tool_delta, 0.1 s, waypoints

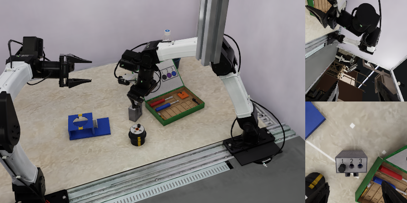R -55 808 975, -18 98 13, 48 -3 88, 81. L -218 584 853, 97 18 19, 8 -90 42, 57. Camera 909, 0 64 77, 100 1 0

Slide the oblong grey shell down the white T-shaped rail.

R510495494502504501501 L500499500500500501499
